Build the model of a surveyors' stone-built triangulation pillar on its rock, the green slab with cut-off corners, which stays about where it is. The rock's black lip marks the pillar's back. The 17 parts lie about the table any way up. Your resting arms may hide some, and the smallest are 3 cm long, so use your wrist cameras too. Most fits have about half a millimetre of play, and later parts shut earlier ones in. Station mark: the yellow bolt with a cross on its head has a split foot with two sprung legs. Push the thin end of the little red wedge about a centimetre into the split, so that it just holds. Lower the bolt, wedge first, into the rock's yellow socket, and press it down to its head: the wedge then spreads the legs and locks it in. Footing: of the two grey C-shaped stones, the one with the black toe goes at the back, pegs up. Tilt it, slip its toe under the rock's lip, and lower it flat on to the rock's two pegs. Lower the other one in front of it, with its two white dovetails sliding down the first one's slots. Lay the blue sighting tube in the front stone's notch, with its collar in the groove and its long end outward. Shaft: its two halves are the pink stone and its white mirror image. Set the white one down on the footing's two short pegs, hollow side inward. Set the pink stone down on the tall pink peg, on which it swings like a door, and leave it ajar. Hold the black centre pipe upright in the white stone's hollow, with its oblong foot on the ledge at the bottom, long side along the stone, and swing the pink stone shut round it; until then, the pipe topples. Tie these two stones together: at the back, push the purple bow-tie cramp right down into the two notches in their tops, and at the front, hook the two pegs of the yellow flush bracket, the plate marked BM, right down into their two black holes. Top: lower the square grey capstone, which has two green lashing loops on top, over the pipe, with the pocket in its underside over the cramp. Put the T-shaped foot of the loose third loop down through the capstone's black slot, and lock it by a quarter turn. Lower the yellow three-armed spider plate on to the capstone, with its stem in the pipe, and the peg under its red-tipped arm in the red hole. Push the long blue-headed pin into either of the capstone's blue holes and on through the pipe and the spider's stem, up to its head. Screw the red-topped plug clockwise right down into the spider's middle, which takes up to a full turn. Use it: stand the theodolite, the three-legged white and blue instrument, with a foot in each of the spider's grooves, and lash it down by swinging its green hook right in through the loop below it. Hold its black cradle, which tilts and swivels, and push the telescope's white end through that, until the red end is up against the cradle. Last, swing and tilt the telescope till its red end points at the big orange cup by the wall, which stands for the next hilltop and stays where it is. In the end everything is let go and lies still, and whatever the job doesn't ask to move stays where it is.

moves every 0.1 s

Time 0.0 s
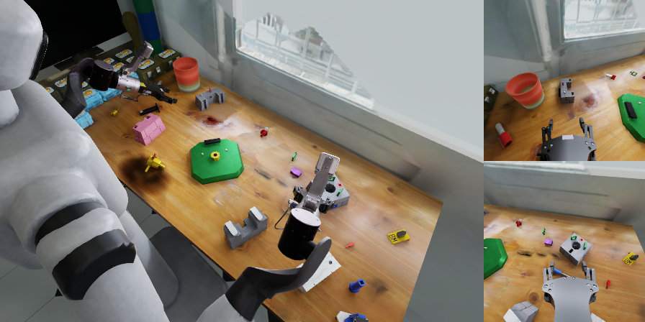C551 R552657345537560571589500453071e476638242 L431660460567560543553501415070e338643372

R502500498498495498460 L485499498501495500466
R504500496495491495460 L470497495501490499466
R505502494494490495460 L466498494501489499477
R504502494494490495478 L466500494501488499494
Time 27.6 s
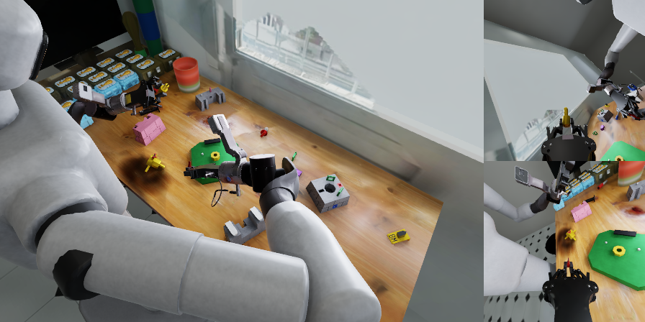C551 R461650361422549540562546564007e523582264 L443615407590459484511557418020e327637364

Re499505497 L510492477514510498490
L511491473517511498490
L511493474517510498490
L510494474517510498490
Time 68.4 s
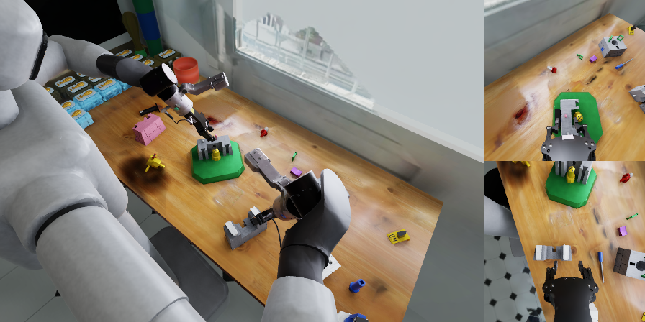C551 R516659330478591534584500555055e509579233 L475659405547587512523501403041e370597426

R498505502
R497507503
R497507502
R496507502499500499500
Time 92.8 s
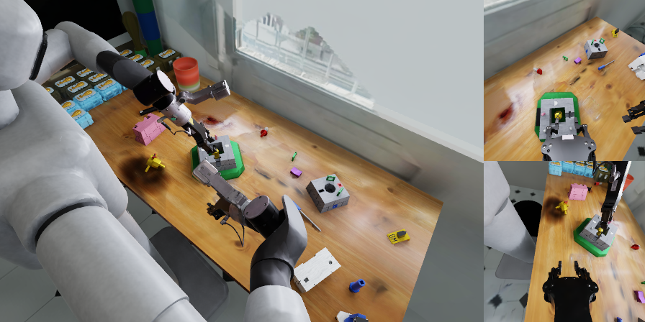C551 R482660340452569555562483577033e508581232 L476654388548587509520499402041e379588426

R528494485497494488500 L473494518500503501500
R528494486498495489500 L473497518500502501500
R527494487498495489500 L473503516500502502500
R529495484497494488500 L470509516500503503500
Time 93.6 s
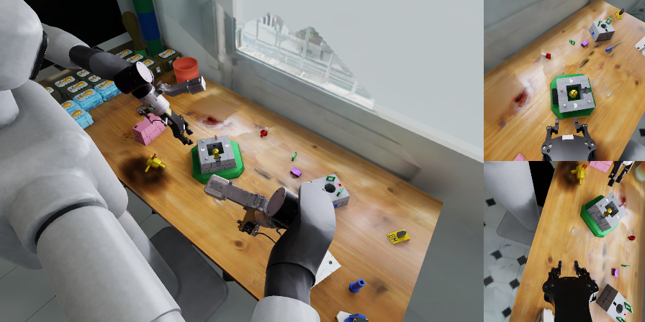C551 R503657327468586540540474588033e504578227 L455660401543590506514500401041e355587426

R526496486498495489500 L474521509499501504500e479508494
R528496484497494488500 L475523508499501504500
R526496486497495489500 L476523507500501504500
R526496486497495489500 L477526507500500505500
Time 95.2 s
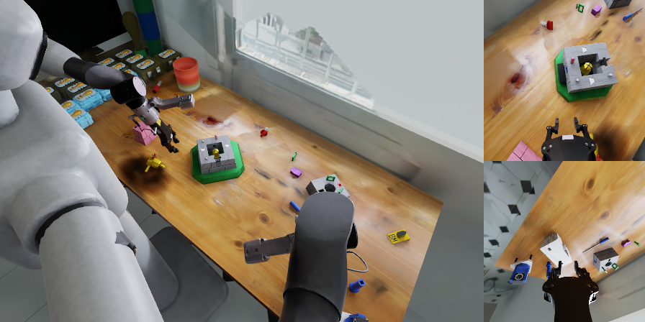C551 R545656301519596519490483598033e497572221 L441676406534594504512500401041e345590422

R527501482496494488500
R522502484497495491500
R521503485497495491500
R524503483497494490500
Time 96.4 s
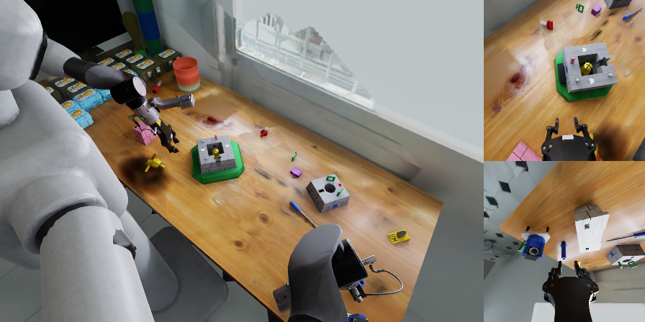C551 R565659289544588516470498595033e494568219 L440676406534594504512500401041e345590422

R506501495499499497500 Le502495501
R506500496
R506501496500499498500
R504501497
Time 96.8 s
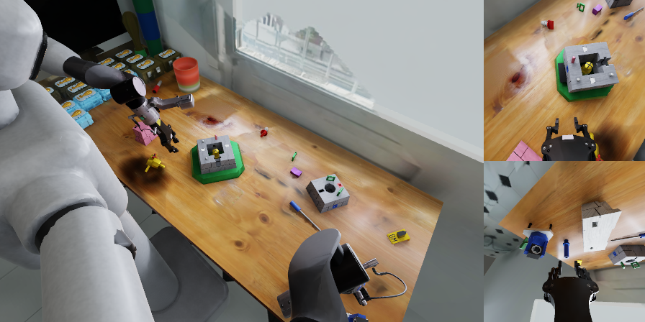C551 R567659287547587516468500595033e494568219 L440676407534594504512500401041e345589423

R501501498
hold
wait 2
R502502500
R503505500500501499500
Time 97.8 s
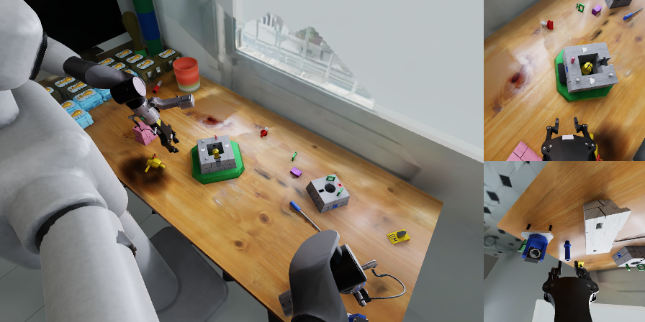C551 R569662287549586514471501596033e496569221 L440676406534594504512500401041e345589423

R503507501
R502505502
R502505502
R503506502
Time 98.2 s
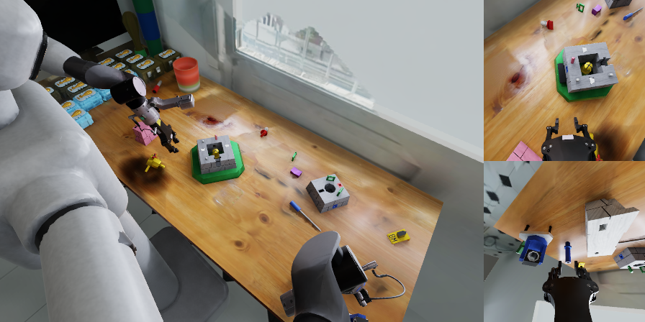C551 R570664287549586514471501596033e497570221 L440676406534594504512500401041e345589423

R502505501
R502505502
R503506502
R502505502
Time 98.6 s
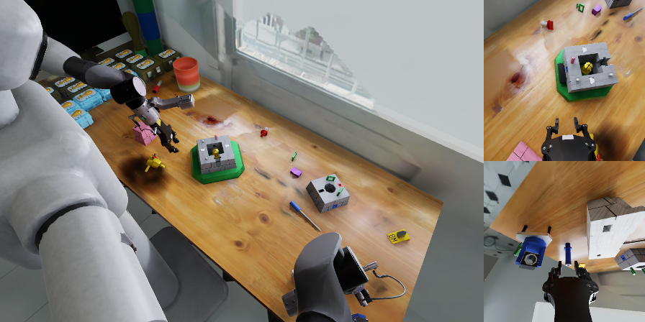C551 R571666288548586514471501596033e498571222 L440676406534594504512500401041e345589423

R502505501
R503506502
R502505502
R502505502
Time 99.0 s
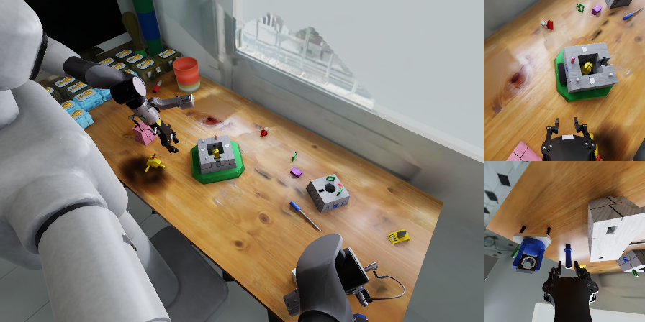C551 R572668288548586514471501596033e500572223 L440676406534594504512500401041e345589423

R502506502
R502505502
R501503501
hold
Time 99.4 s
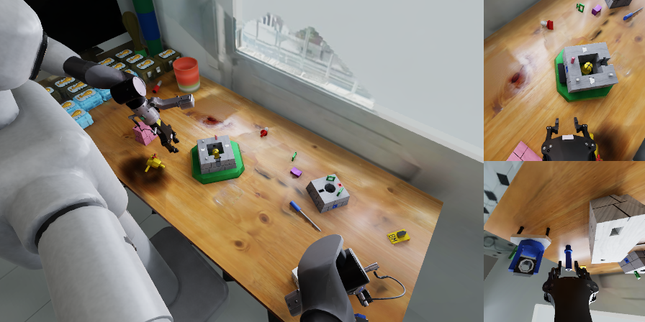C551 R573670288548586514471501596033e500573224 L440676406534594504512500401041e345589423

hold
hold
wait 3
R499500501500500500467
R499500501500500500467
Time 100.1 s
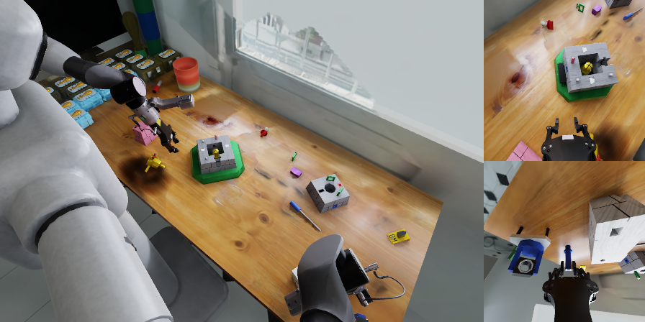C551 R573670289548586514471501596019e500573224 L440676406534594504512500401041e345589423

R499500500500500500478
R500500500500500500484
R499500500500500500484
R499500500500500500484
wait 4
R498477499
R497455499
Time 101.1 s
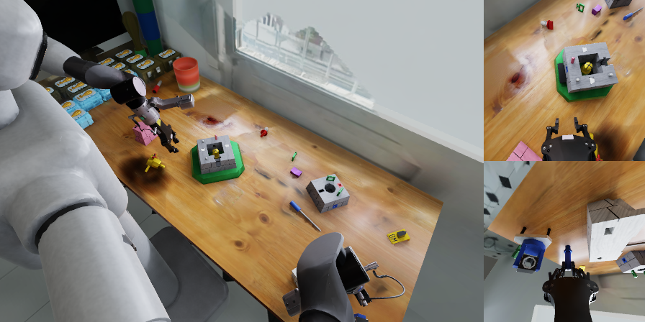C551 R571665288547587513471501596016e499572223 L440676406534594504512500401041e345589423

R501456515507502501490
R499473531513504504490
R499487525510503504490
R499488525510503505490
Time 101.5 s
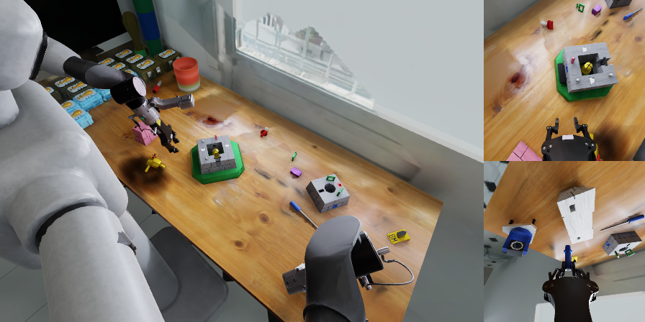C551 R570656297542587523476486596016e497571222 L440676406534594504512500401041e345589423

R496488531513505507490
R498490525510503504490
R496491522510504505490
R492490528514506508490
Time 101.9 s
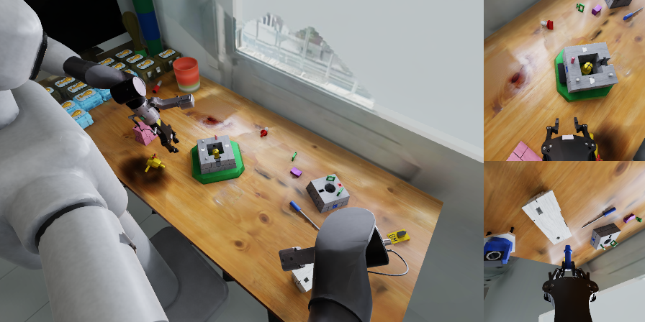C551 R567653307536587535484469594016e499573223 L440676406534594504512500401041e345589423

R489489533515507510490
R489490532514507511490
R489490531513508511490
R488490530513508511490
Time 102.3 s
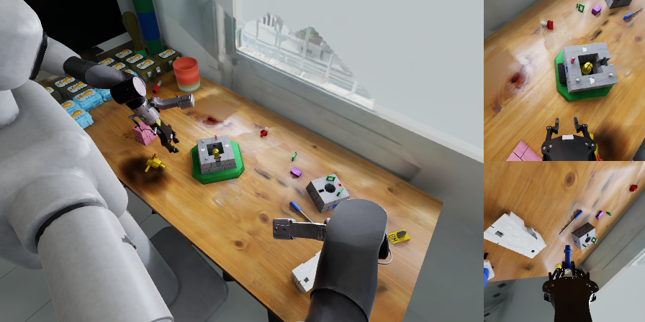C551 R561650320526584548502449586016e501574224 L440676406534594504512500401041e345589423

R486491528512508511490
R485493528511509512490
R483494528510509513490
R483494527509508513490
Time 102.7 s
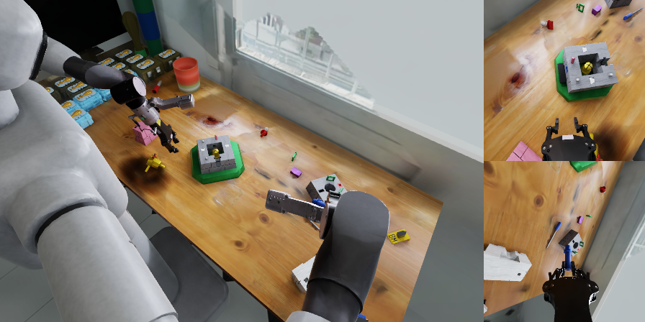C551 R555647331518579558524439576016e503576226 L440676406534594504512500401041e345589423

R483495525509508514490
R482496525508509514490
R482496524507509514490
R480495525507509515490
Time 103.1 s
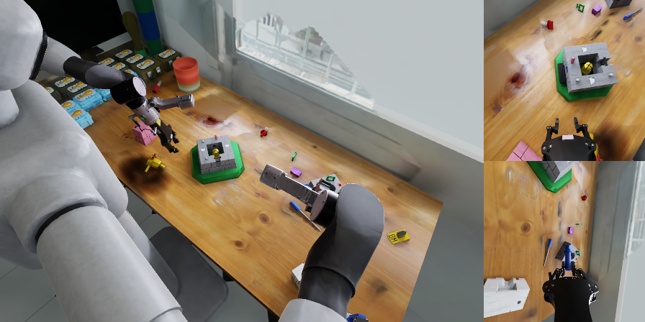C551 R547646340510576565547439564016e505578228 L440676406534594504512500401041e345589423

R481496523507509515490
R480496523506508515490
R480498521505508516490
R479498521504508516490
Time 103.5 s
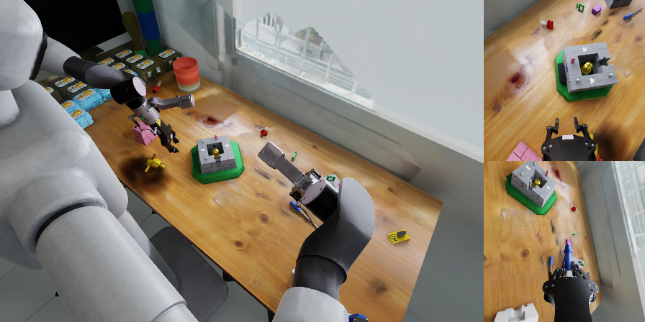C551 R539645349501572570568448552016e508579231 L440676406534594504512500401041e345589423

R479499520503509516490
R478498520504508516490
R477499519503507517490
R477500518502507517490
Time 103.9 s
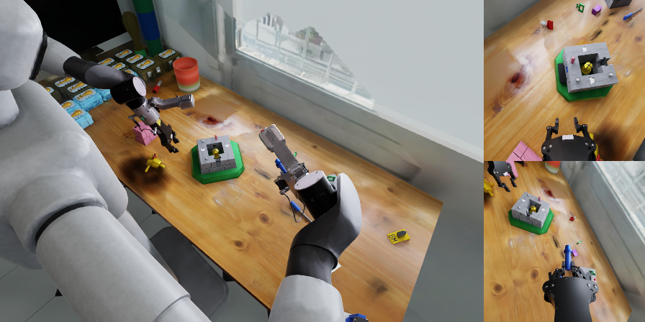C551 R530644356493568573585466541016e510582234 L440676406534594504512500401041e345589423

R477500518501507517490
R477500517501507517490
R476500517501506517490e505514508
R476501516500506518490e504515509
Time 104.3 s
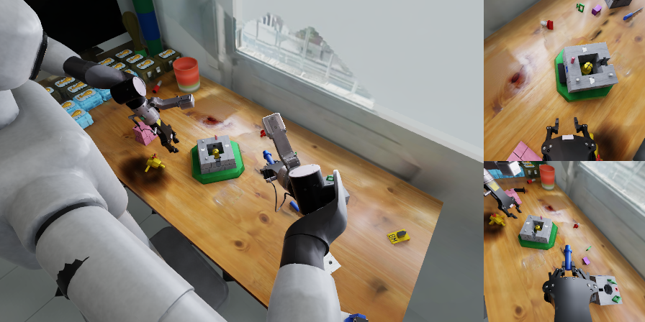C551 R520645363483565574594489531016e512585238 L440676406534594504512500401041e345589423

R474503515500506519490
R475503514500505518490
R476502514500504518490
R476502514499504518490
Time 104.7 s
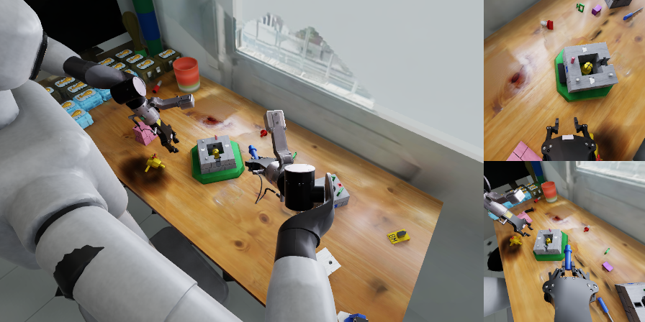C551 R510646368471559575596515524016e514590241 L440676406534594504512500401041e345589423

R476502513499504518490
R475503512499504519490
R475504511499503519490
R474505511499502519490
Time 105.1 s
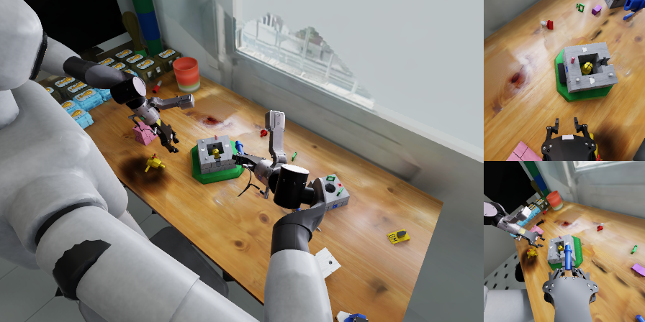C551 R499647373460551576589542519016e515595245 L440676406534594504512500401041e345589423

R472506509498502519490
R470508507498502519490
R468509505499501519490
R470509504499501517490
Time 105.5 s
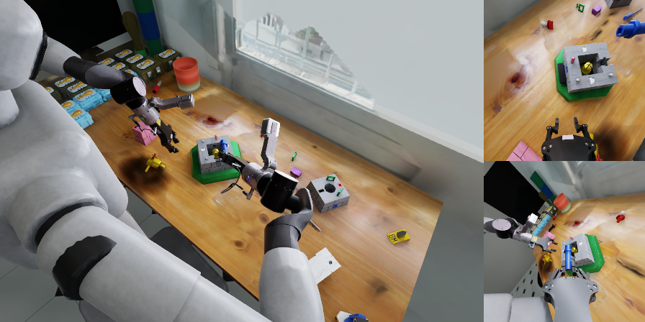C551 R486650375449540576575564516016e515600248 L440676406534594504512500401041e345589423

R480506503499500511490
R492511502500500505490e496513503
R499515501e496513502
R499515500
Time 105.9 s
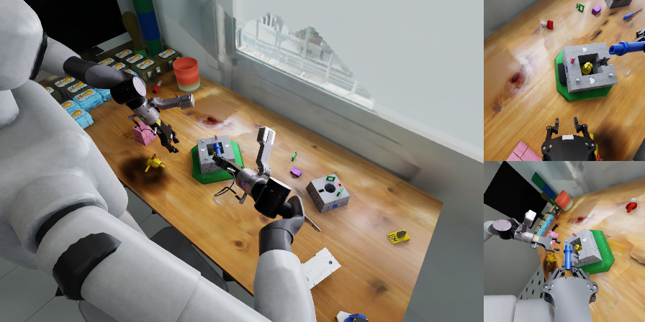C551 R482655375446537576570570516016e514605250 L440676406534594504512500401041e345589423

R500511501
R500509502
R500508501
R499506501
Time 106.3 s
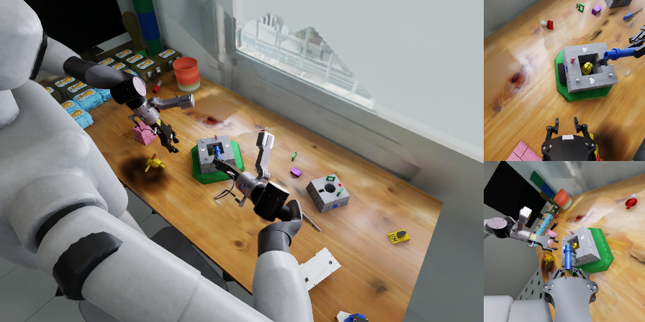C551 R482659375446537576570570516016e514606251 L440676406534594504512500401041e345589423

R500506501500500501490
R500506501
R500506501
R500503501
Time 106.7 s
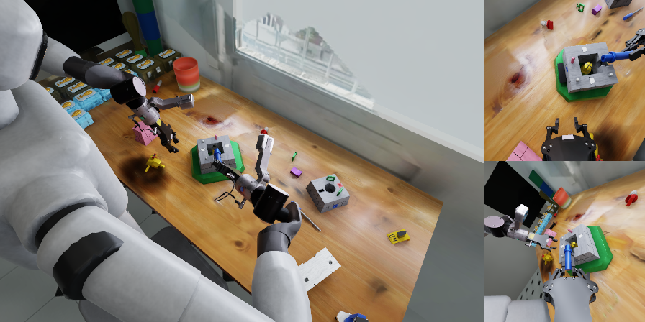C551 R482661375446537576569570515016e513607251 L440676406534594504512500401041e345589423

hold
hold
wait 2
R500501501502500501490
R500503500
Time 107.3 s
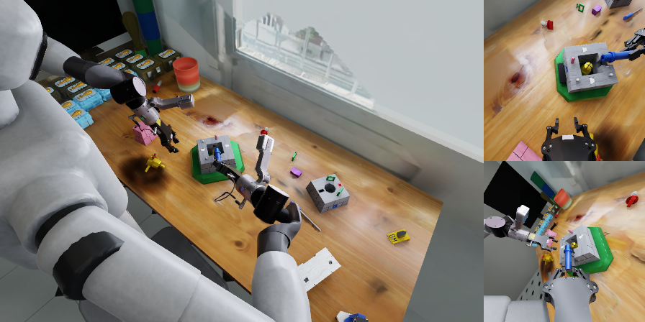C551 R482661376446535576569570517016e513608251 L440676406534594504512500401041e345589423

R499505499502500501490
R499504499503500501490
R499506499
R499506500
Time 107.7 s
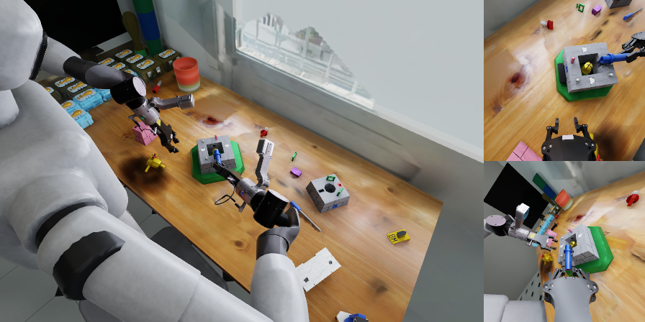C551 R482663376445532577568571519016e513609252 L440676406534594504512500401041e345589423

R499505500
R500505500
R500505500
R500505500
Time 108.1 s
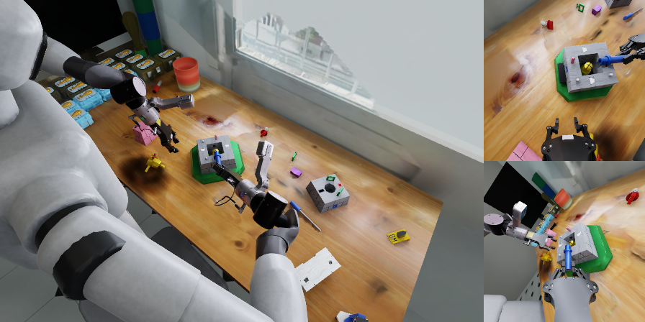C551 R482665376445532577568571519016e513610252 L440676406534594504512500401041e345589423

R500506500
R500507500
R500505500
R500505500
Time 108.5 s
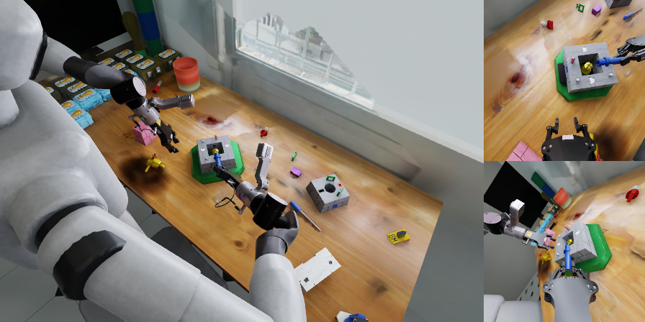C551 R482667376445532577568571519016e512611253 L440676406534594504512500401041e345589423

R500506500
R500505500
R500504500
R500500500
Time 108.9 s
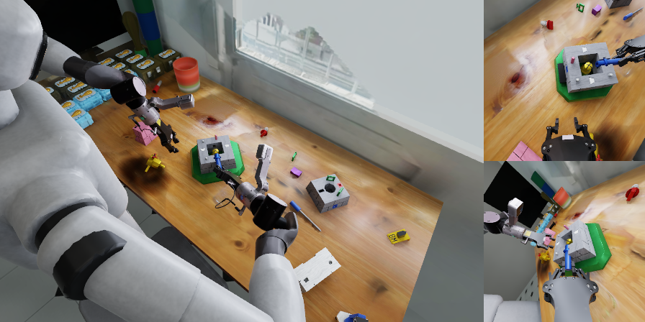C551 R482668376445532577568571519016e512612253 L440676406534594504512500401041e345589423

R500500500
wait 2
R500499499
R500499499499500499490
R501500499
R501501500
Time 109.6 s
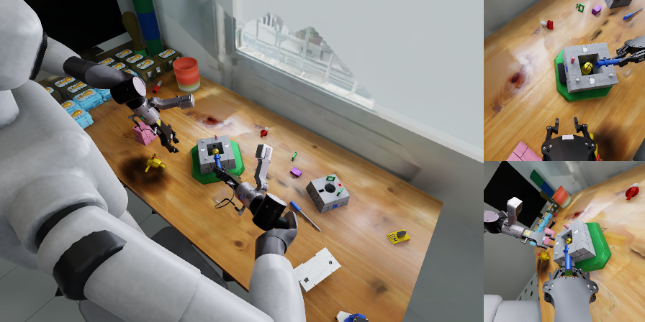C551 R482668375445533577569570518016e512611253 L440676406534594504512500401041e345589423

R501502500
R501503500
R500503500
R500503500
R500503500
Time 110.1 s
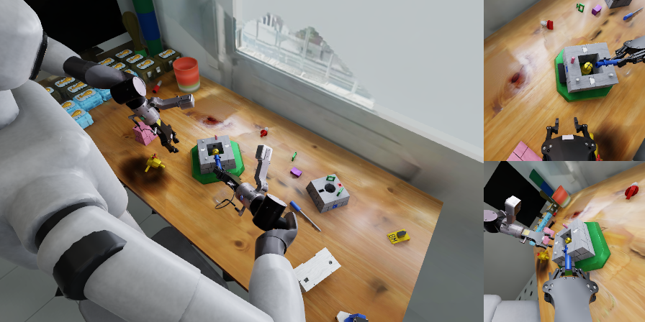C551 R482669376446533577569570518016e512612253 L440676406534594504512500401041e345589423

R500503500
R500503500
R500502500
R500500500
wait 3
R500500500500500500514
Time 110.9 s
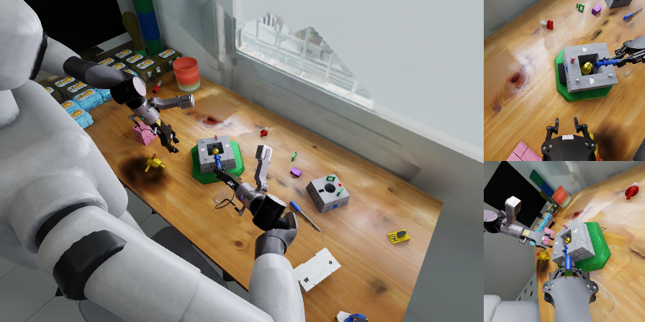C551 R482669376445533577569570519016e512612253 L440676406534594504512500401041e345589423

R500500500500500500509
R500500500500500500508
hold
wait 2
R516488490
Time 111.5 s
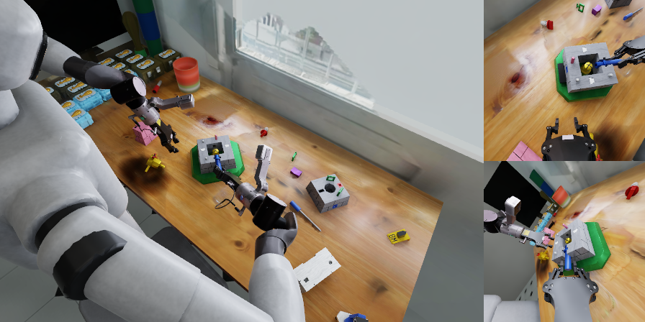C551 R482669375445533577568571519024e512611252 L440676406534594504512500401041e345589423

R531475480
R536475475496504497500
R527482474492507496500
R518487477492506496500
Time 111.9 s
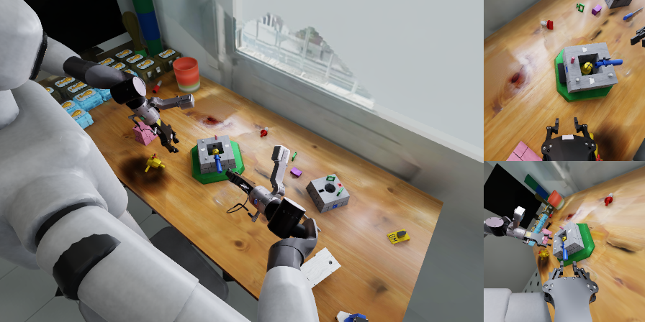C551 R493661365451540577571570509024e513600244 L440676406534594504512500401041e345589423

R519490476492507496500
R521490473490509495500
R518492476491507496500
R517492476491506496500
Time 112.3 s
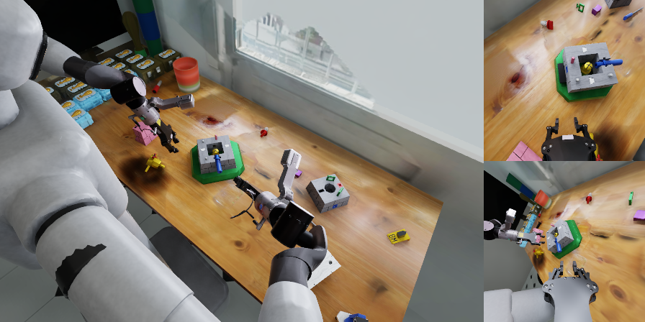C551 R501658355461553576575566492024e510588235 L440676406534594504512500401041e345589423

R520493474490508495500
R519493477492507496500
R517494476492507496500
R521494473490509495500
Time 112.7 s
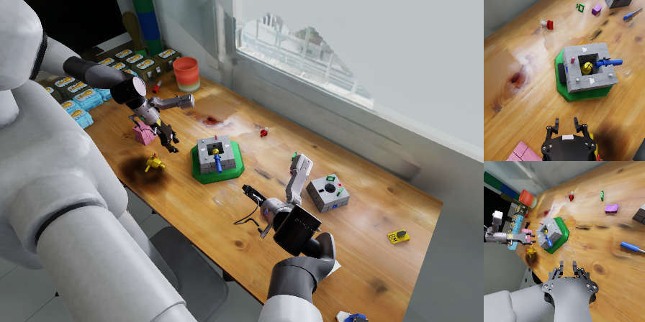C551 R508656345473565571576559475024e506578230 L440676406534594504512500401041e345589423

R518494477491507496500
R518495477491507496500
R520496473490508495500
R518496477492507496500
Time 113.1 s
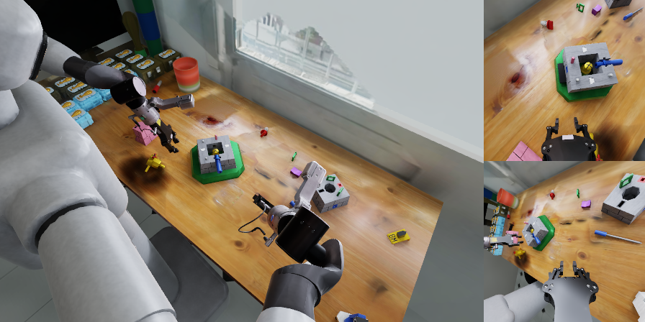C551 R516655335485576564576550459024e502570226 L440676406534594504512500401041e345589423

R518496477491507496500
R521497473489508495500e491478497
R518496478492507496500e492480498
R516500476491507496500
